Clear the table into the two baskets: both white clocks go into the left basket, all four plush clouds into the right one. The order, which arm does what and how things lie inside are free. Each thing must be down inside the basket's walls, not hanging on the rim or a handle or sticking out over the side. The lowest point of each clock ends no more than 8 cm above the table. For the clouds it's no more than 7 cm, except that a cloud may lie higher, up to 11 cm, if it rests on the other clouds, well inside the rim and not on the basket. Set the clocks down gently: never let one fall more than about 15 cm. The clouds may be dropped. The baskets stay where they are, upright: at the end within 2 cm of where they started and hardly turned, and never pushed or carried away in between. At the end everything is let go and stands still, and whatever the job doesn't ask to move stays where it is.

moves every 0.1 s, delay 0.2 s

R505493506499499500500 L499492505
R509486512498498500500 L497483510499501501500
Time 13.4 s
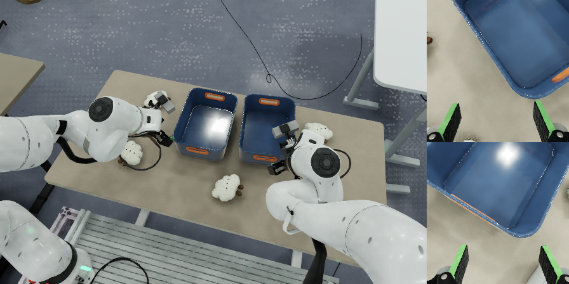C555 R560726391496583555592482535090e572618260 L456725422532584544568512427090e375618315

R522485529495496501500 L491484529496503502500
R530491541493494501500 L487491543494504502500
R538498552492493502500 L486505557494505502500
R535499553492493502500 L488511558494505502500
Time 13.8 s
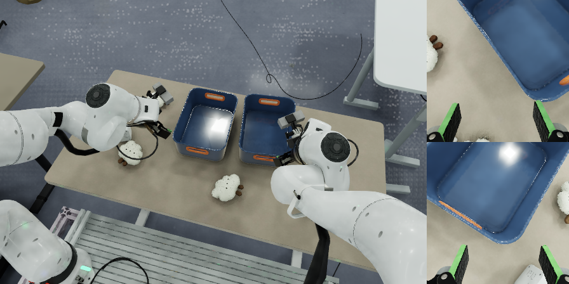C555 R566722398494586551590483539090e573618264 L453720430531586541566512426090e375618318

R533500550492492502500 L488513557493505502500
R535502550492492502500 L486513558493505502500
R537507551492492503500 L487514557494506502500
R536510551492492503500 L487516557494506502500
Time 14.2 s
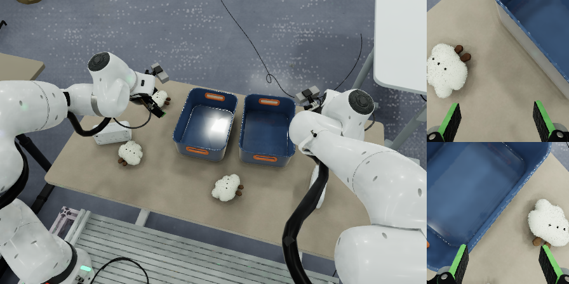C555 R582722419487591540586490550090e574622286 L446725453530590531560507421090e385621336

R529515542494494503500 L488513549494504501500
R522518534495495502500 L491509541495504501500
R511518519498497501500 L495505527497503500500
R504515510 L497504519498502500500
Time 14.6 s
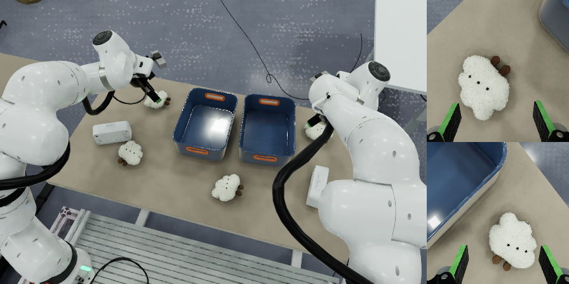C555 R596728437481594529581499558090e576632308 L440732475529593521555502416090e395629353

R500507502 L499501509
L501499503
hold
hold
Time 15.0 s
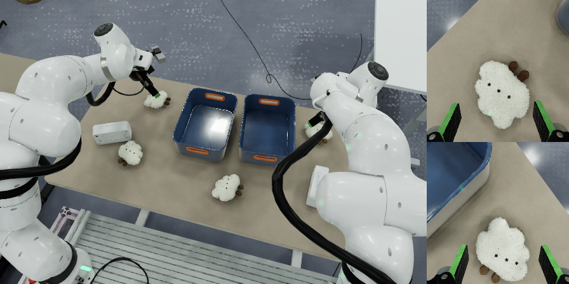C555 R598733440480594527580500559090e577637315 L439733481529594518553500415090e398633360

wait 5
R499509499497499498500
R499518498494499496500
R500531498491500493500
R500536498490500492500
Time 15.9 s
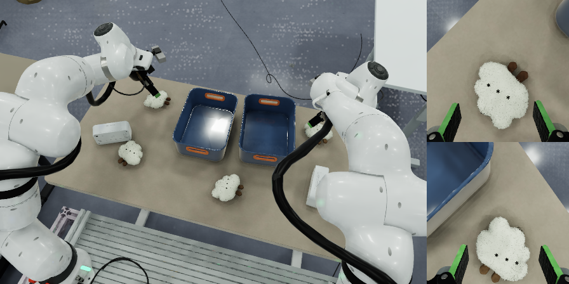C555 R598735440481595525580500560090e577638316 L439733481529594518553500415090e398633360

R501532499493500494500
R501525501497500497500
R503516500
R502513500
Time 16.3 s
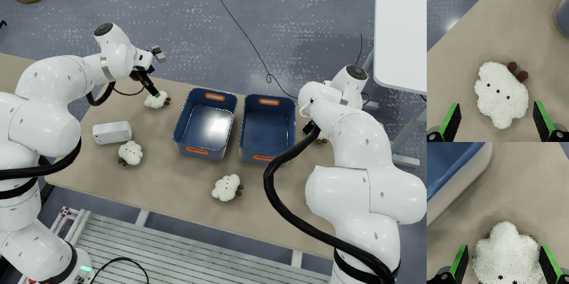C555 R597749439488598514579501561090e575644322 L439733481529594518552500415090e398633360

R500506501
R500502501
hold
hold
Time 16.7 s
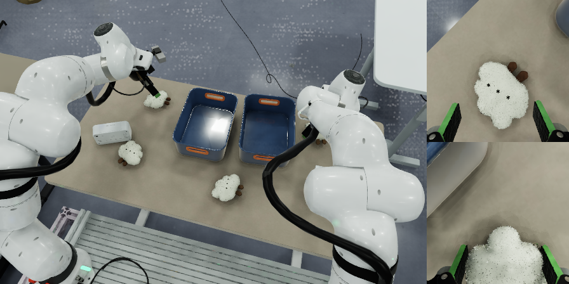C555 R598753439489598514579501561090e575646323 L439733481529594518552500415090e398633360

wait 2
R500500500500500500460
R500500500500500500460
R500500500500500500460
R500502500499500500460
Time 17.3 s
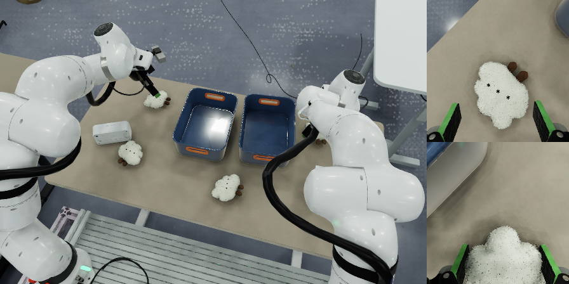C555 R598753439489598514579500561082e575646323 L439733481529594518552500415090e398633360

R500489500499500500460
R500476500500500500460
R500450500
R498436498
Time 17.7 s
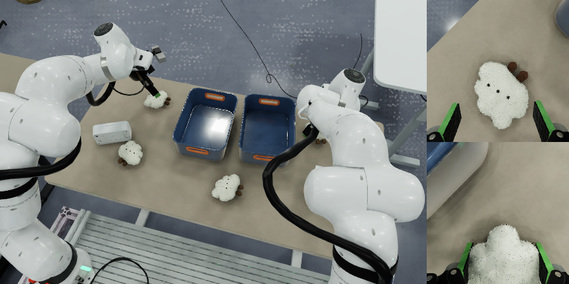C555 R598750439489598514579501561077e575645322 L439733481529594518552500415090e398633360

R484436503501501499490
R471445509504502498490
R452468515507502497490
R444482518509502497490
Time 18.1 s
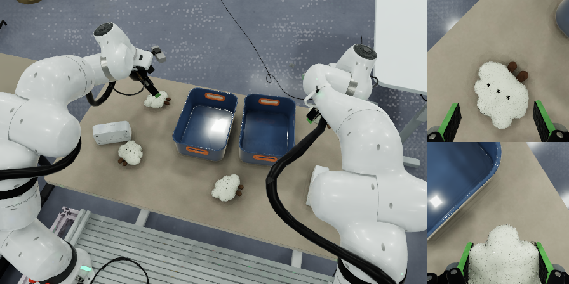C555 R594726441489598517580499560077e574639316 L439733481529594518552500415090e398633360

R439500519510502498490
R439508519510503498490
R451517516508503498490
R461522514507502498490
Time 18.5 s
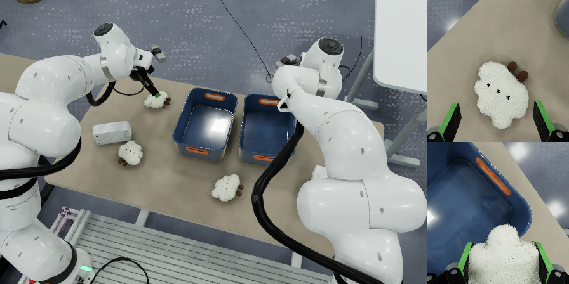C555 R569720448492595529581489558077e567637314 L439733481529594518552500415090e398633360

R481523509504501499490
R493518504
R500507501
hold
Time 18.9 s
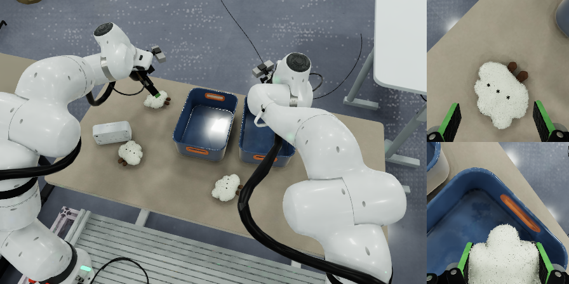C555 R555729453495593537582483555077e561639316 L439733481529594518552500415090e398633360

R499498501
hold
hold
hold
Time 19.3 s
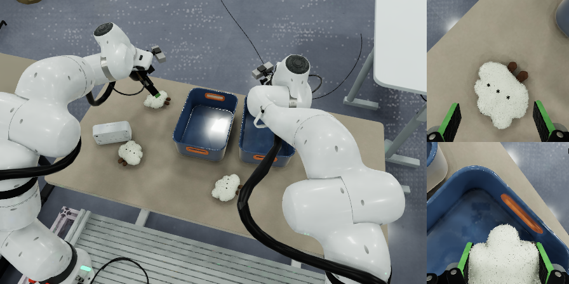C555 R555730453495593537582483555077e561640316 L439733481529594518552500415090e398633360

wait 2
R500514500 L499508497498500504500
R500527500 L498517494496500507500
R500540501 L498529492493500511500
R500540502 L497535493493500512500
R500528501 L497532497495500508500
R501517501 L499526501
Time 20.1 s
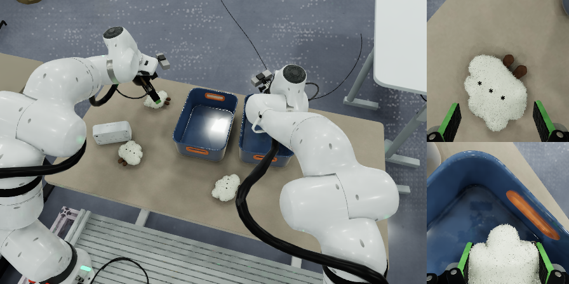C555 R555742453495593536582483555077e560643319 L439742478519597511552500414090e401635362

R500506501 L499517503
L500513501
L501506501
hold
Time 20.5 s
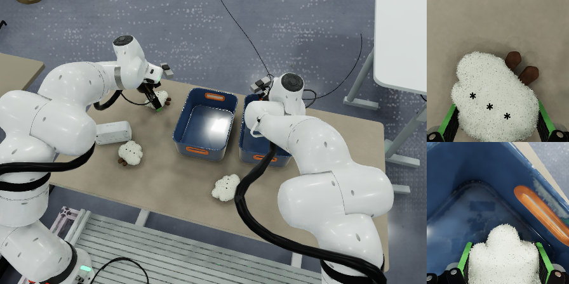C555 R555748453495593536582483555077e560645321 L438752477515599509552500415090e404640366

hold
hold
hold
hold
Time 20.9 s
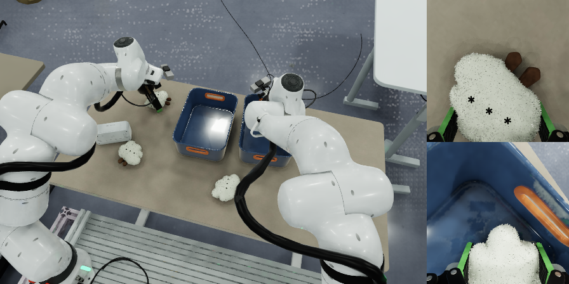C555 R555748453495593537582483555077e560645321 L438753477515599509552500415090e404640366

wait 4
R500500500500500500514 L500500500500500500460
R500499500500500500512 L500500500500500500460
R500487500500500500512 L500500500500500500460
R500476500500500500507 L500501499500500500460
R501457493499502500500 L501490499500500500460
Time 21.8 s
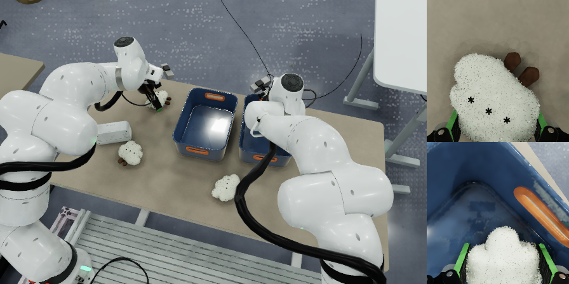C555 R555747454495593537582483555086e560645321 L438752478515599509552500415080e404640366

R503447488498505501500 L502478498500500500460
R504453472496512503500 L510458494500498500490
R506466458494518505500 L516447490500496499490
R507484448493521506500 L530449483500494499490
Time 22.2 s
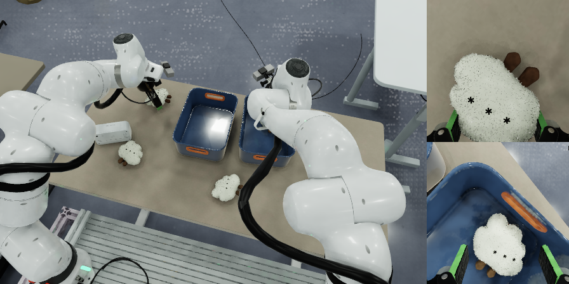C555 R555730451494593536585486550089e561638314 L439747477515598509552500415080e403638364

R506489447493523506500 L536457479500492498490
R508495446493524506500 L545469476500491498490
R507497446493524505500 L547474475500490498490
R507498445493524505500 L549481474500489498490
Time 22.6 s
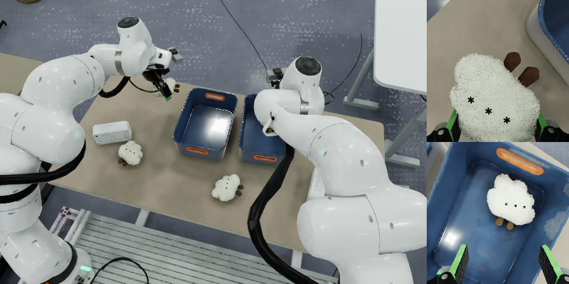C555 R558722432495596529598498521089e564628300 L453727470517598510560498420080e402632356

R507497446493524504500 L551484473500489497490
R507496446493524504500 L551489473500490497490
R507497446493525503500 L551492473500490497490
R508497446494525503500 L552494474500489496490
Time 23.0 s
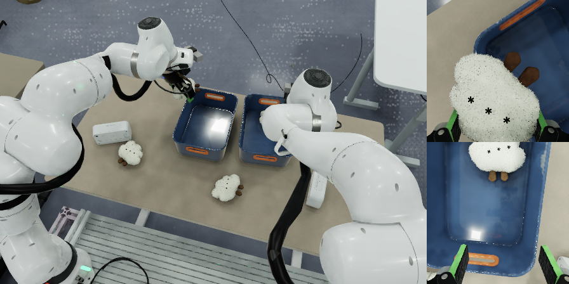C555 R560721410496598520599507485089e569621285 L474720459520597512572494431080e404630350

R507498446494524502500 L553495474500489496490
R507497445494524502500 L553498475500489497490
R507497446494525501500 L554499475500489497490
R507497446494525501500 L554499475500489496490
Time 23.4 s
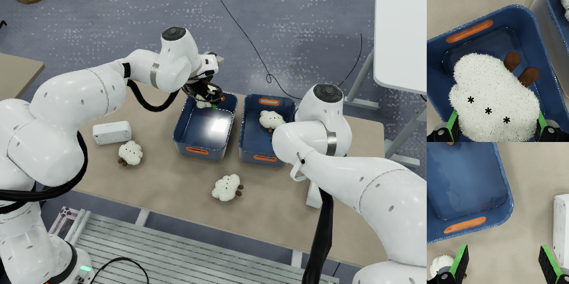C555 R563719389497599512586508450089e576618268 L497718447523596514581489443080e408630346

R507498446494525500500 L553498475499489496490
R506498453495522499500 L553498475499489496490
R505498459495518499500 L555499475499489496490
R503499471497513500500 L554501475500490496490
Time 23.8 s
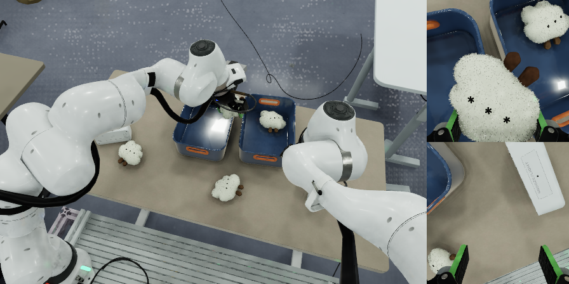C555 R565718367499600504562504422089e581619252 L519718435526595516589483457080e416633344

R503499480498509500500 L554503475499490496490
R501500490499504500500 L551516477499490496490
R500501495 L547527479499491497490
L535542485500493497490
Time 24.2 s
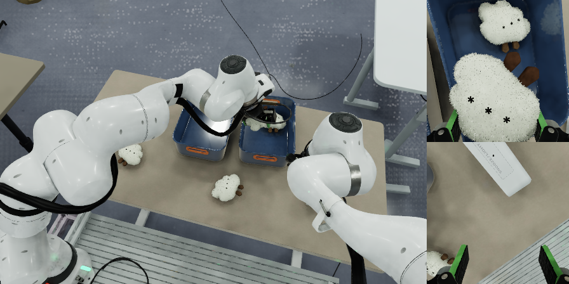C555 R566717357499600501548501412089e583620242 L542719423529594518593477471080e426640343

L526546490500495498490
L512540497500497498490
L507531499
L502517500
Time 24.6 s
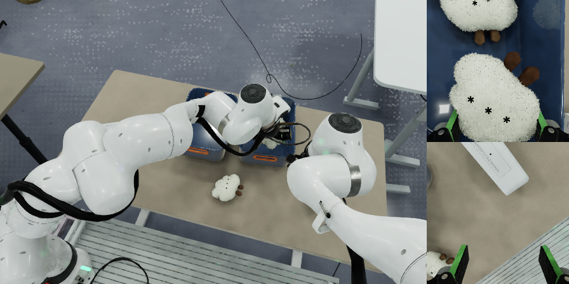C555 R566717357499600500548501412089e582621242 L555737417530593520594474480080e435649343

L501511500
L501503500
hold
hold
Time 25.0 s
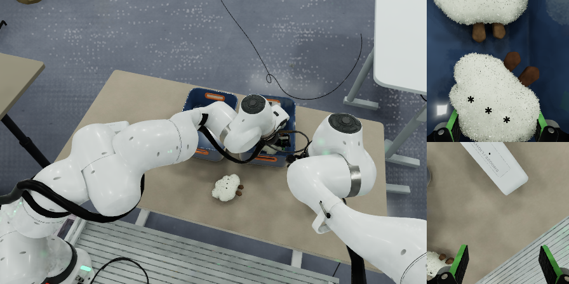C555 R566717356499600500548500412089e582621242 L556745416530593520594473480079e438653343

hold
hold
hold
hold
hold
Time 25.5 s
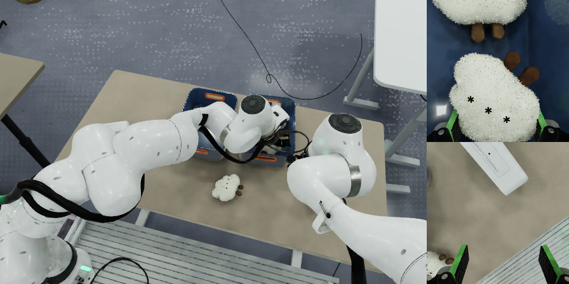C555 R566717356499600500548500412089e583621242 L556745417531593520594473480079e438653343

hold
R506502505501495499500 L500500500500500500514
R511504510502490499500 L500500500500500500511
R522508520504482498500 L500488500500500500511
R528511526506475496500 L499477500500500500510
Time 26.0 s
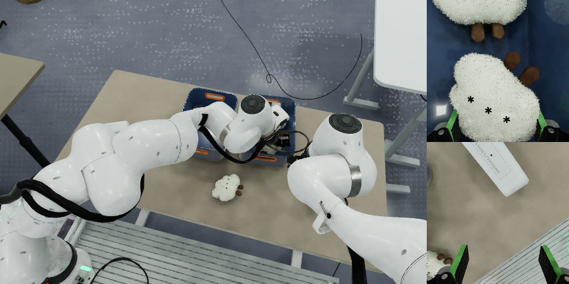C555 R568718357500600501552501415089e583620242 L556745417531593520594473480080e437652343

R532511529506472495500 L491456500
R532511528506472495500 L484444501500499502500
R528510525505476496500 L467446500499497503500
R524509522504480496500 L454456499499496504500
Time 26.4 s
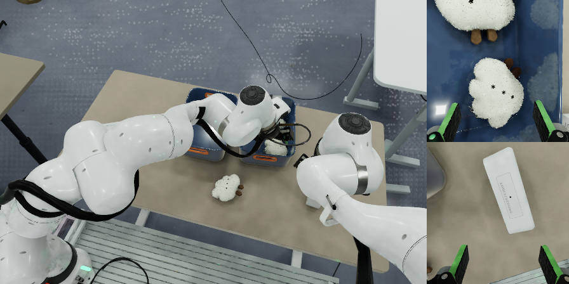C555 R579722367504599509579503439089e583619248 L554732417532593520594472480090e433647342

R515506515502486496500 L441478499499496504500
R511503511502491497500 L436490499499496504500
R505502506501495499500 L432503498498495504500
R503501503 L434506499499495504500
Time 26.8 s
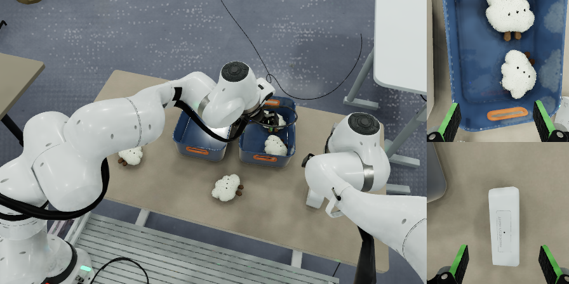C555 R588724374506599515592501462089e584619253 L535716417526595520596477485090e419634338

L434508499499496504500
L435507500499496504500
L433507500499495504500
L434506500500495504500
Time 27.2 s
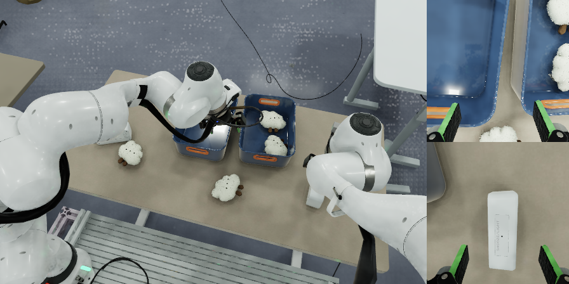C555 R589725374506599516593501464089e584619254 L507718417519596519598482492090e403624334

L435506499500495504500
L434507500499495504500
L434508500499495504500
L434507500499496504500
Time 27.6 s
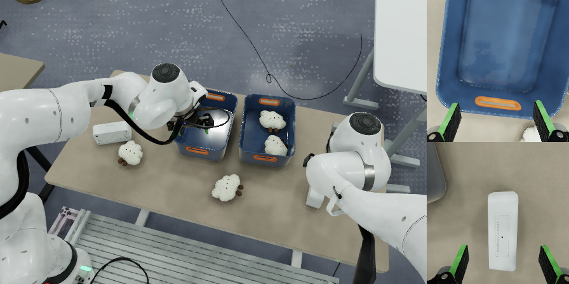C555 R589725375506599516593500464089e584619254 L479721417512598519599488499090e386619330

L435508499500496504500
L434509500500495504500
L434510500500495504500
L434511500499495504500
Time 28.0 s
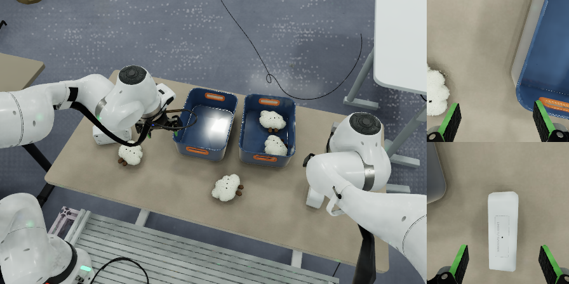C555 R589725375506599516593500464089e584619254 L452725417505598518600494505090e371618324

L443512500499496503500
L452513500500497503500
L471513500
L483512501
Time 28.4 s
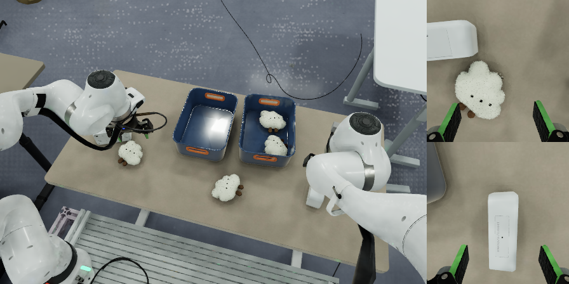C555 R589725375506599516593500464089e584619254 L426729417499599517599499511090e361619317

L494507501
L497502502
L499500502
hold
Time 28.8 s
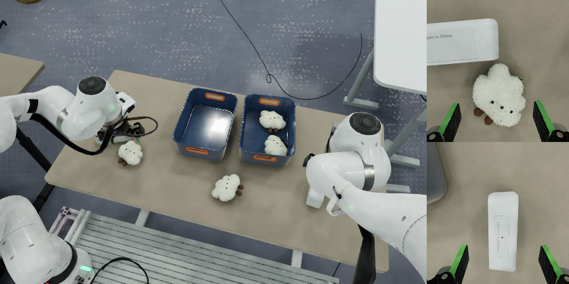C555 R589725375506599516593500464089e584619254 L420733417498598517599500512090e359620316

hold
hold
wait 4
R500513500500500500485
R500527500500500500485
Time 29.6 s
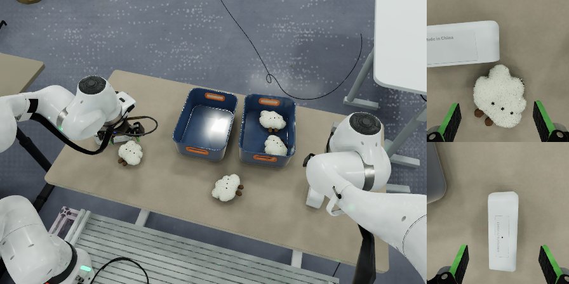C555 R589725375506599516593500464089e584618255 L420733417498598518599500512090e359619316

R499539500500500500488
R499539500
R499527500
R500518500
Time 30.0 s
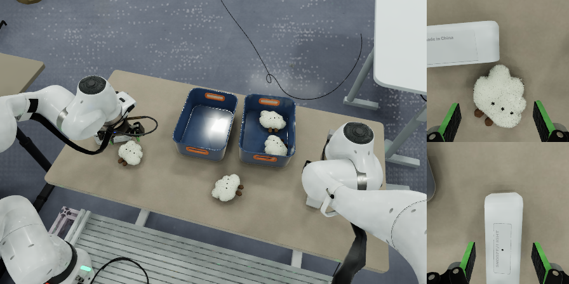C555 R589736375506599516593500464074e582618260 L420733417498598518599500512090e359619316

R499506500
hold
hold
hold
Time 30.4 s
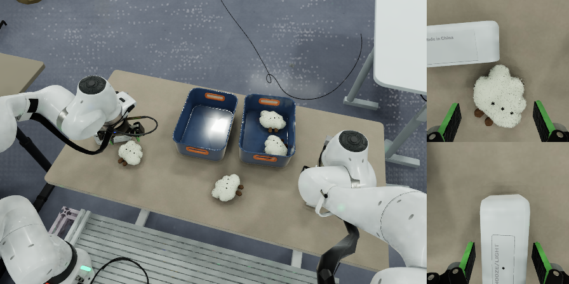C555 R589743375506599516593500464075e581618266 L420733417498598517599500512090e359619316

hold
R500499500500500500460
R500499500500500500460
R500499500500500500460
R500500500500500500460
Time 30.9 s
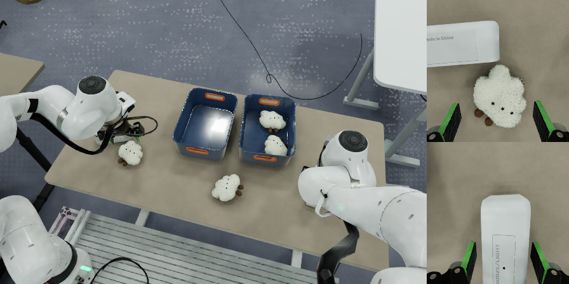C555 R589743375506599516593500464067e581618265 L420733417498598517599500512090e359619316

R500488499500500500460
R500476500500500500460
R498453501500499500460
R496440502499498499460
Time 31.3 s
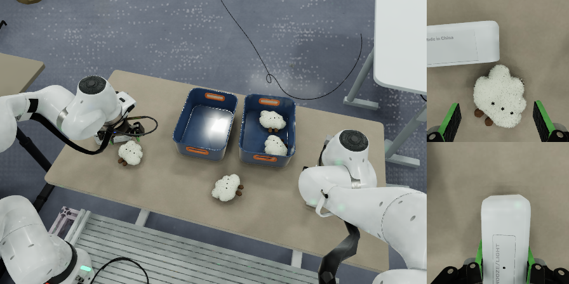C555 R588740375505599516593501464047e581618263 L420733417498598517599500512090e359619316

R489438505499495499490
R484444508498492499490
R471470515498487499490
R462487520497482499490
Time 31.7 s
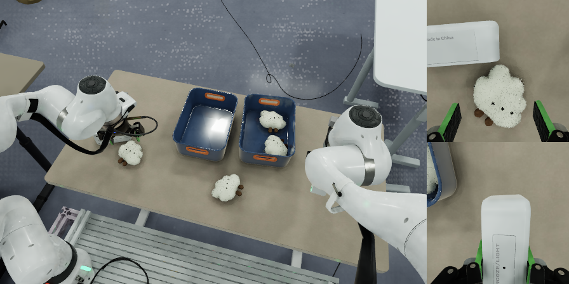C555 R585717376505599517595500470047e583619254 L420733417498598517599500512090e359619316

R454501526497479500490
R453500528497478500490
R453497527498478500490
R453498526498478500490
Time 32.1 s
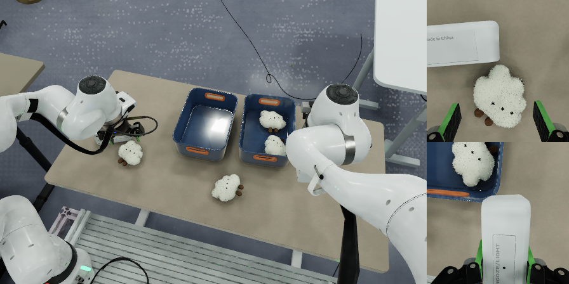C555 R569712385501599514600499498047e580618262 L420733417498598517599500512090e359619316

R453499527498478501490
R453500527498478501490
R452500527499478501490
R452499526500478500490
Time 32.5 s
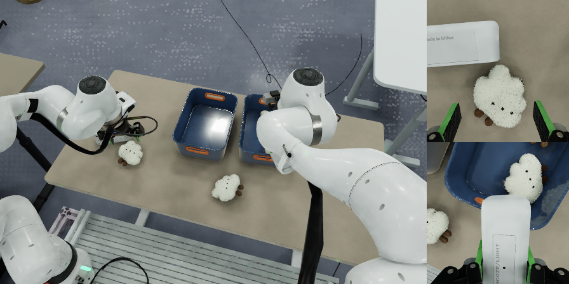C555 R549711395497599511595500531047e572619275 L420733417498598517599500512090e359619316

R453499527500478501490
R452499526499478501490
R453500527499477501490
R452499527500477501490
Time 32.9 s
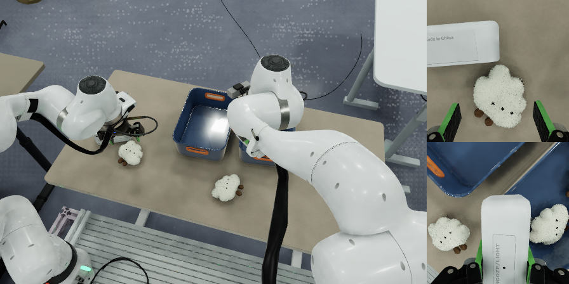C555 R528711406492599510580500561047e563623287 L420733417498598517599500512090e359619316

R452499527500478502490
R453499527500478502490
R453501527501478502490
R452502527501478502490
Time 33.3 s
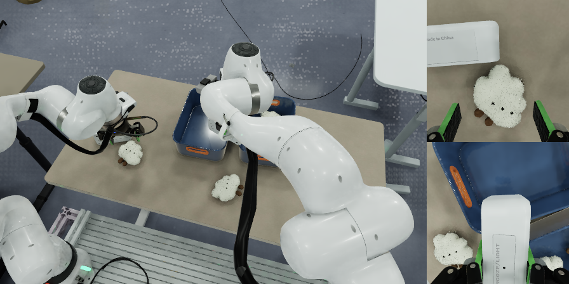C555 R508711416488599507555501584047e554630300 L420733417498598517599500512090e359619316

R463513521501483502490
R474522517500488501490
R489525509500494501490
R493519505
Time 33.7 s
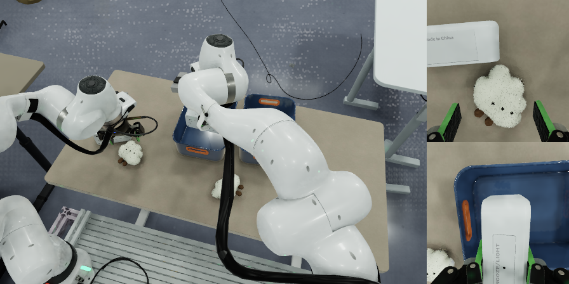C555 R491715426484599505529500596047e546641312 L420733417498598517599500512090e359619316

R499508501
R500502500
hold
hold
